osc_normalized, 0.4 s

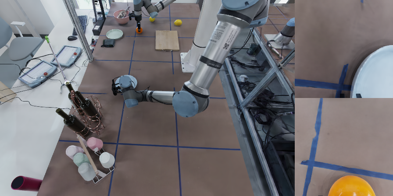R 562 -482 33, 0 0 -100, 17 -99 0, 88. L 590 384 27, 12 -41 -90, 23 -87 43, 20. Camera 383 1102 1001, 4 -56 -83, -100 -5 -1

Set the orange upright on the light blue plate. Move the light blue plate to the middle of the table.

[0.000, 0.000, -0.033, 0.000, 0.000, 0.000, -1.00, 0.001, -0.006, -0.014, 0.000, 0.000, 0.000, 0.52]
